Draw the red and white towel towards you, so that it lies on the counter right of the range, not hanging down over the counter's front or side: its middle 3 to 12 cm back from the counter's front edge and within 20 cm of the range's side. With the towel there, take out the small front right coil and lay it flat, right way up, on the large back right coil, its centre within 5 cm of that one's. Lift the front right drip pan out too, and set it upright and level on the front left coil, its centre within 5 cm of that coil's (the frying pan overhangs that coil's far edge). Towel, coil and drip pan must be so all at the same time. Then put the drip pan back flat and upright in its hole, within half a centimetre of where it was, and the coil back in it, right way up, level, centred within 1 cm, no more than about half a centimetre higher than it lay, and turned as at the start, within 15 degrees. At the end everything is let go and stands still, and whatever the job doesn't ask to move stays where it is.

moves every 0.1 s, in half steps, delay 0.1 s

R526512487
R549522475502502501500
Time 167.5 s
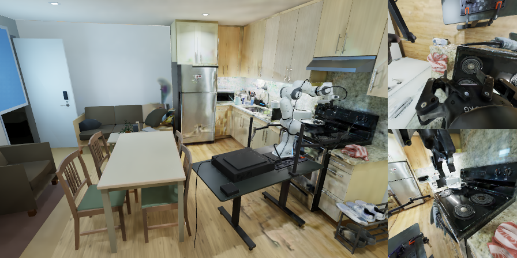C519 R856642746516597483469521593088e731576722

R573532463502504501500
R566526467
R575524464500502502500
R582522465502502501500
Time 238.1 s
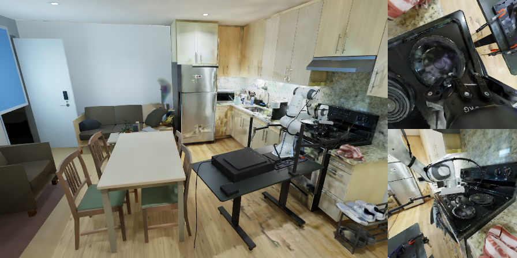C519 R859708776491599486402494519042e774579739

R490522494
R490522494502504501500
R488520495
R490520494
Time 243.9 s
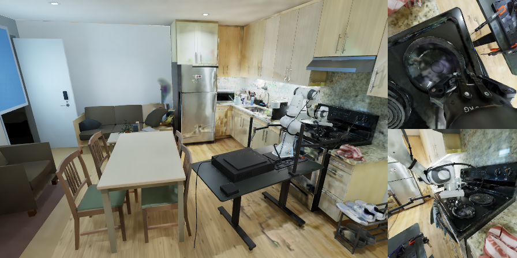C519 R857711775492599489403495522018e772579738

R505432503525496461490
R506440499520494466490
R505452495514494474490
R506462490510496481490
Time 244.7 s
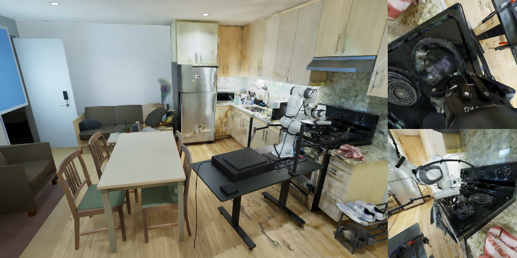C519 R857705777506600498402507521016e762576735

R504480491502498491490
R502488493
R501496496
hold
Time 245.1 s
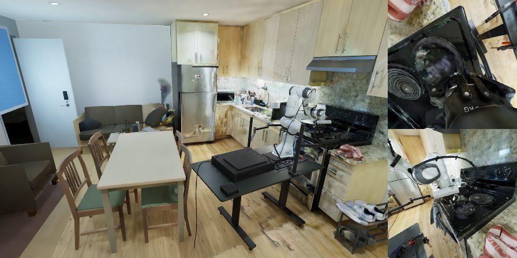C519 R858702776510599499403510520016e759575734

R504506501
R504506501
R505504503
R505504503
R505504503
R505504503
R505504503
R505502503
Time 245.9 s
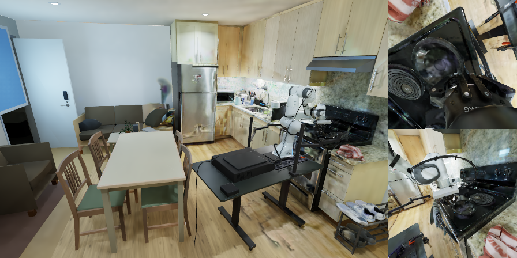C519 R857703776510599499403510520016e759575734

R505500503
R505500503
R504500501
hold
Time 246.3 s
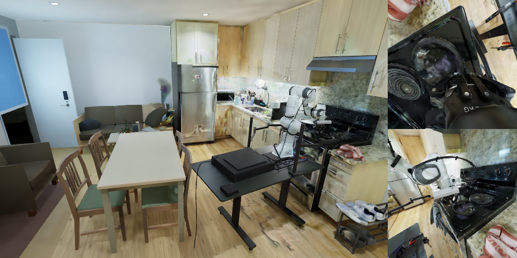C519 R858703776510599499403510520016e759575734

hold
hold
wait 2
R489496521501500498490
R478494545502500493490
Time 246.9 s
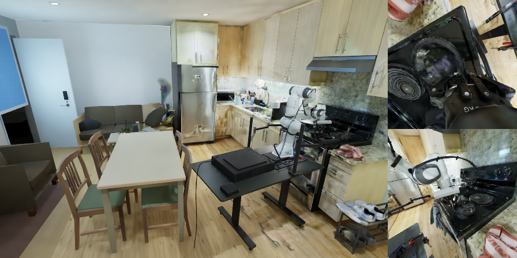C519 R858703776510599499402510519016e760576735

R469492564501502489490
R463492573501502487490
R457494575502502485490
R455492573502502485490
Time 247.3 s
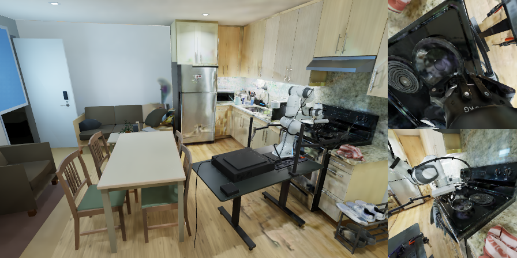C519 R855702787516599499403515519016e759576736

R455492575501502489490
R454492580502504493490
R459492574501504496490
R464492579
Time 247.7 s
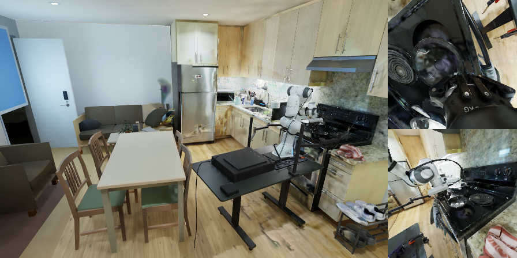C519 R850702797519598500404519519016e758576738

R470494584
R474498583
R473502587
R471502588
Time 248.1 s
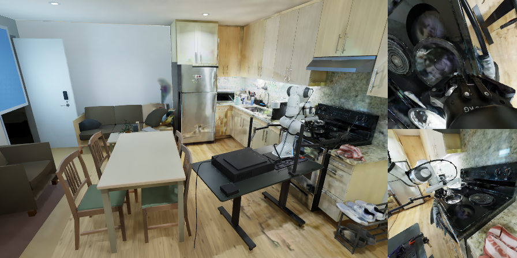C519 R846701812522598502404521519016e759576740

R472502586
R470502586
R471502588497502503490
R472502584495502503490
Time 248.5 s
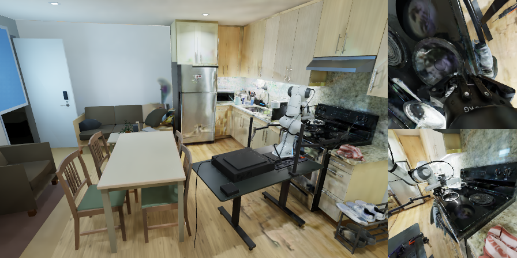C519 R842700825522598503404521519016e764578744

R472502586495504503490
R473502587495504503490
R474502583494504501490
R472504586494504501490
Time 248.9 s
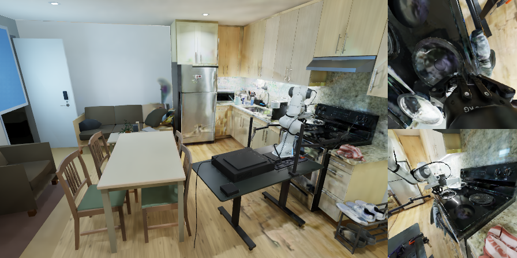C519 R838700838522598503404521519016e768580749

R473504587492504502490
R474504585493504504490
R477504588493504504490
R480506590494502501490
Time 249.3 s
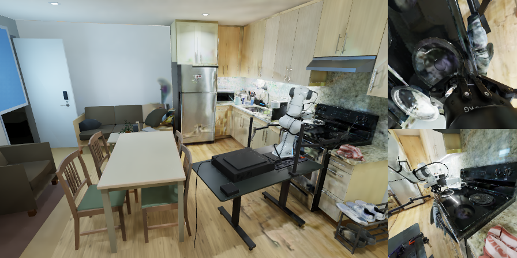C519 R834700852521598503404520520016e773583755

R484508583494502501490
R486508584494502501490
R491508585492504502490
R496508588492504500490
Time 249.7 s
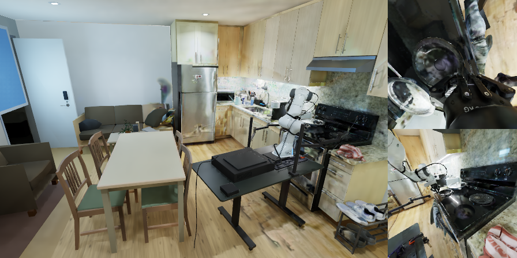C519 R833700864521598504404520520016e778588762

R498508587492504500490
R498510566492502500490
R500510558492502500490
R504510547492502500490
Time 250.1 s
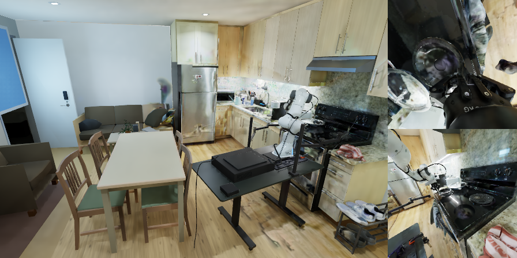C519 R832700876520598504404519520016e782593768

R502508541492502500490
R501506535491502498490
R497506530491502498490
R497506519491502498490
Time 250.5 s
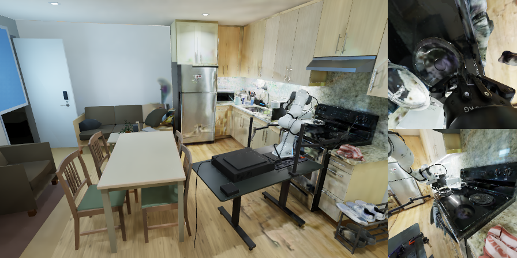C519 R834701882520598504404519520016e784597772

R495510514491502498490
R496514507491502498490
R493518506491502498490
R493520506493502498490
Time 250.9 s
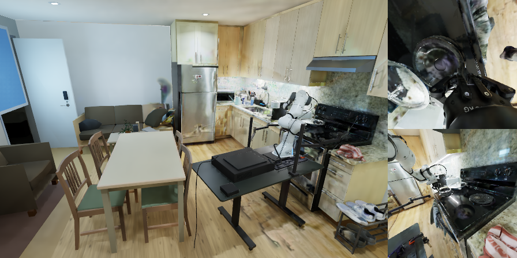C519 R834702884519598504404518520016e785600775

R493518504493502496490
R492512502493502496490
R492508502493502496490
R492504500493500498490
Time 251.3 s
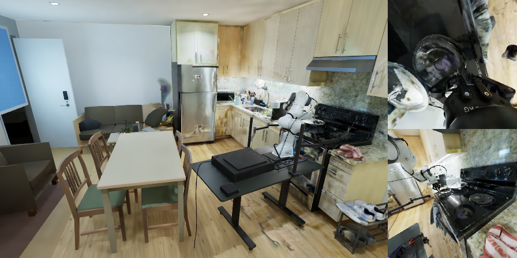C519 R834704885519598503404518520016e785601776

R493502498493500498490
R493502498493500498490
R493504496493500498490
R491504496493500498490
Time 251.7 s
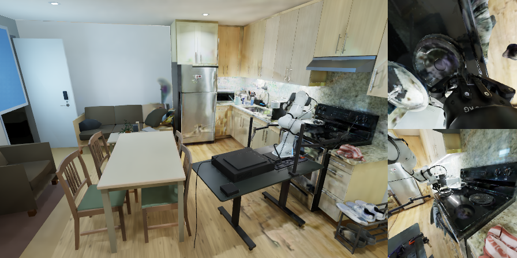C519 R834704885520598502404519520016e785601776

R493502498
R496500499
hold
hold
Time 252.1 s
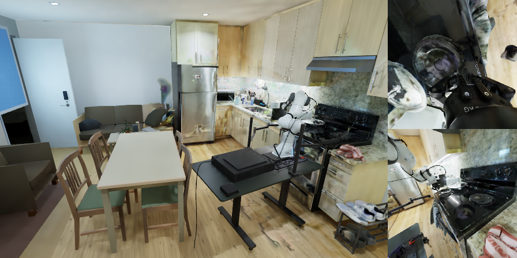C519 R833704885521598500404521520016e784601777

hold
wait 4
R498504499
R498510499498500500490
R498514499
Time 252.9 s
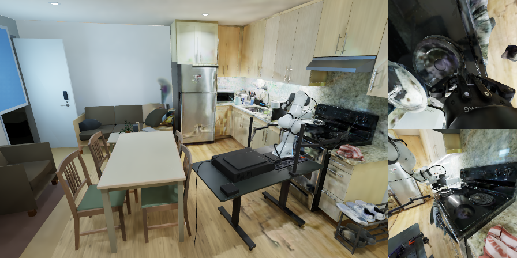C519 R833704885521598500404521520016e784601778

R498516499496500501490
R498512500496500499527
R500506502498500499527
R500502502498500499526
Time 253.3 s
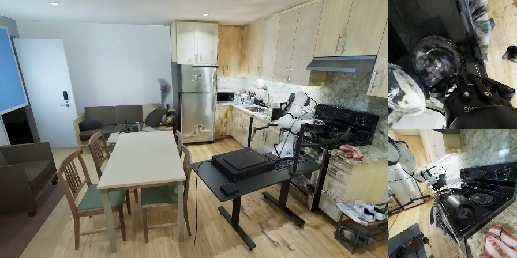C519 R833706885520598498404520520024e784602778

R500504500498500499518
R500506500498500499510
R500506500
R500506500
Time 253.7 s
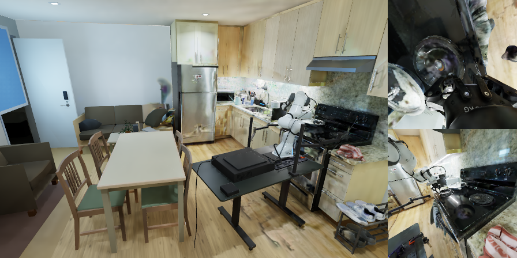C519 R833706885521598498404521520042e784602779

R502504500
hold
hold
hold
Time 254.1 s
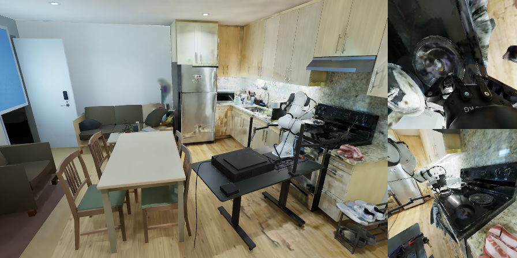C519 R833706885521598497404521520042e784603779

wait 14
R500502500
R500504500
R500504500500500500460
R500504500500500500460
R500504500500500500460
R500504500500500500469
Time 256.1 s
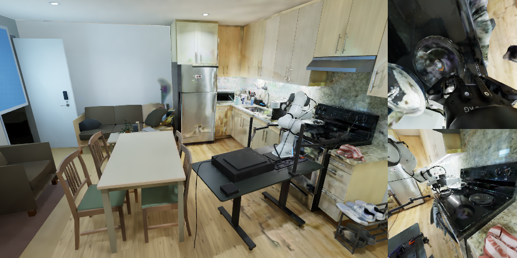C519 R833706885521598497404521520022e784603779

R500504500500500500478
R500504500500500500484
R500504500500500500484
R500504500500500500484
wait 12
R500504500500500500514
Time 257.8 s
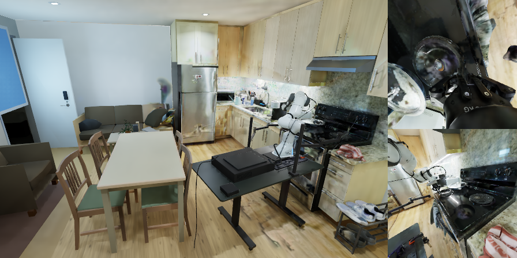C519 R833706885521598497404521520016e784603779

R500504500500500500511
R500504500500500502511
hold
R501490504
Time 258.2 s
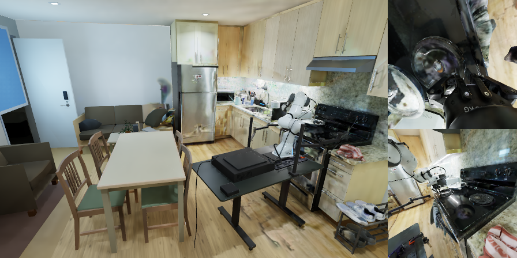C519 R833709884521598496404521520027e785604779

R499486504
R499486504
R499486504
R499488502
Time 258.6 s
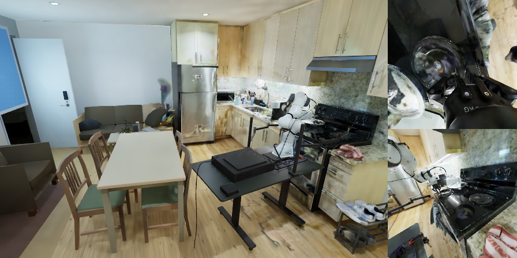C519 R833708884521598497404521520027e785604779

R496492501
R496494499
R498500499500500494500
R500504498499500488500
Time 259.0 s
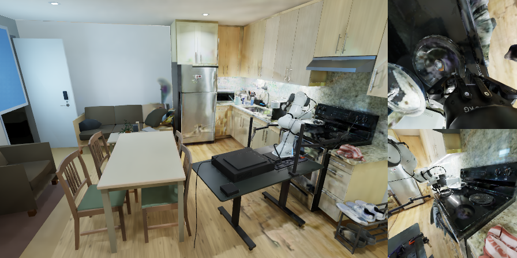C519 R833707885521598498404521520027e784603779

R499506496499500488473
R500506494498500490473
R504506493499500494476
R506506490499500494484
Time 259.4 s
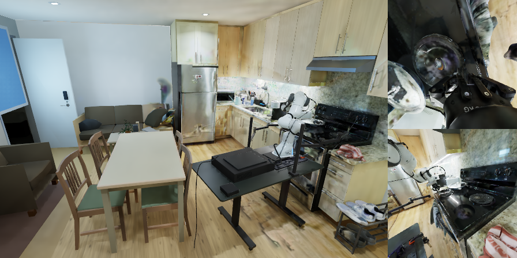C519 R832707886524597498405524520016e784603780

R508506490499500494484
R508506490499500494484
R506506490
R504506493
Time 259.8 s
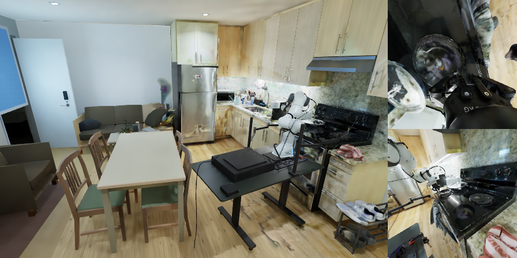C519 R833707885525597497405525519016e783603780

R500504494
R501504496
R500504498
R500504498
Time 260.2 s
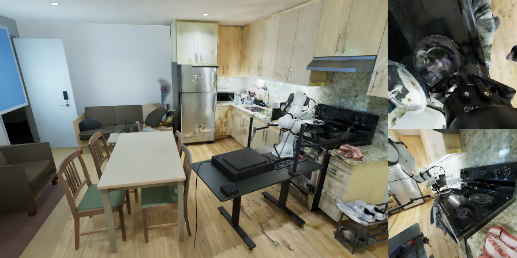C519 R833707885526596497406527519016e783602780

R500504498
R500504498
R500504498
R500504498
R500504498
R500504498
R500496498
R500488500500500498490
R500482498
R500474498499500496490
R492466484
R486460470
R480454454
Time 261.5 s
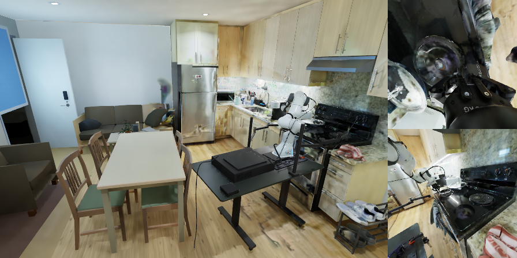C519 R833707883527596496406527519016e782601778

R477448444
R484448428
R489452416
R499460405
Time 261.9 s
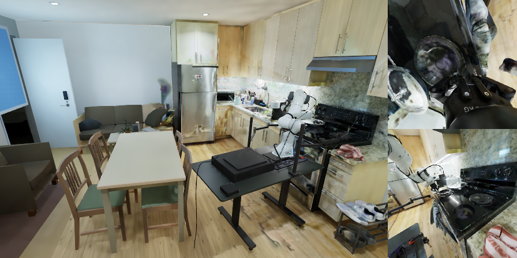C519 R831704874529596495406530519016e779595772

R506466402
R509470407505500503490
R512470408505498505490
R512470410505496505490
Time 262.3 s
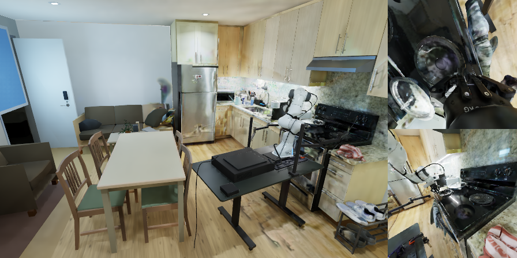C519 R833703859529596494407529521016e776588764

R514470416505494505490
R516470416505494503490
R516468416505494503490
R515468420505494503490
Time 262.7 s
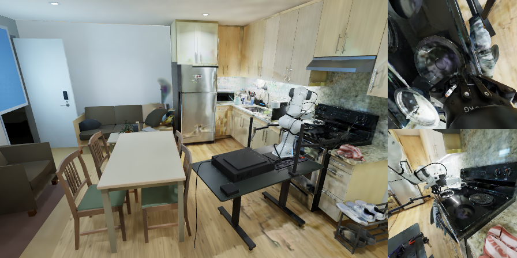C519 R837703845527596494406528522016e772583756

R517468419504494501490
R519468419504494501490
R518468423504494501490
R520468423504494501490
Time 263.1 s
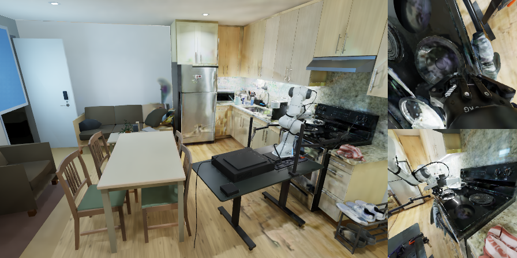C519 R840703831526596494406527522016e768580749

R521468422506494500490
R520468427506494500490
R522470424506494500490
R524470424506494500490
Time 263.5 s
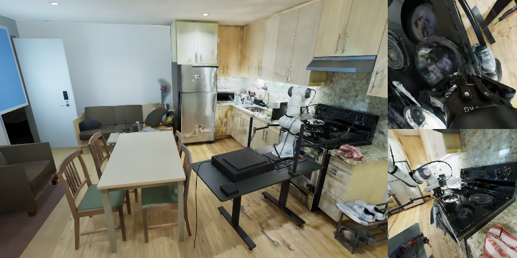C519 R843703817525597494406526522016e763577744

R525470428506492499490
R529470427504492499490
R531470426504494501490
R529470443504494501490
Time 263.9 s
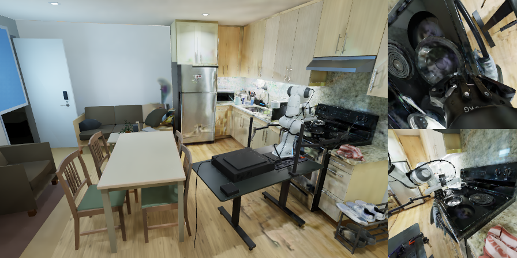C519 R846703803524597494406524522016e759576739

R531470445506494500490
R535472444506492500490
R539474436507492502490
R541474436507494502490
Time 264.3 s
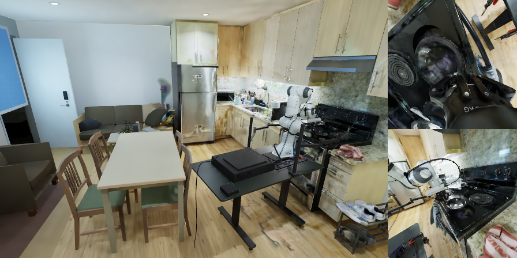C519 R850703792521598495405522522016e757575736

R536472456506494500490
R533472467506494500490
R531474476504492501490
R529474478504492501490
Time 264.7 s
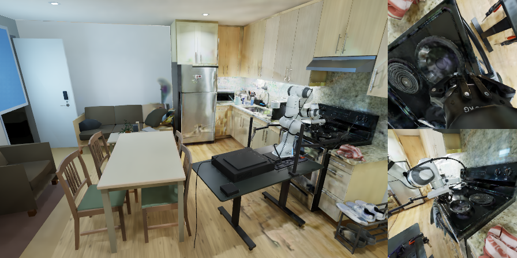C519 R853703783519598496404519523016e757575734

R530474480504494499490
R526474487504494499490
R521480495504494499490
R519484501504494499490
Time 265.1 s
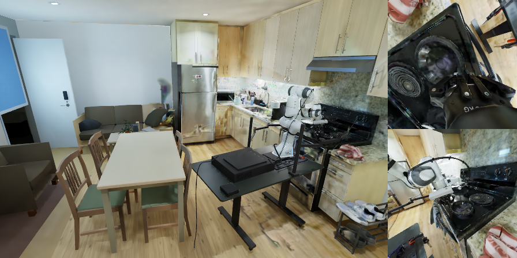C519 R855704778518598496404518522016e757575733

R520488505504494499490
R522492507506494500490
R524494506506494500490
R525494508506494499490
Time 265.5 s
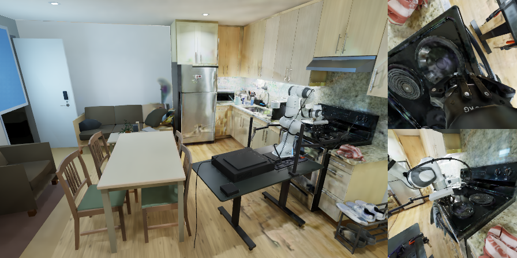C519 R854705777516599496404516523016e757575733

R526492512504494499490
R525490516504494499490
R525486518503494497490
R527484518505494497490
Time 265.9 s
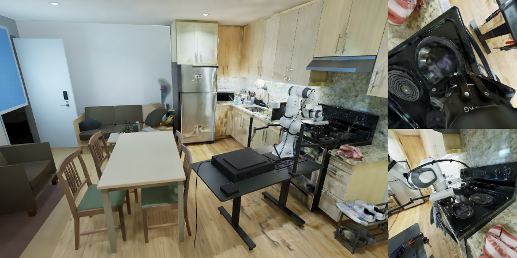C519 R854706776516599496404516523016e758575733

R527484518505494497490
R525486516504494499490
R518490514
R511496510
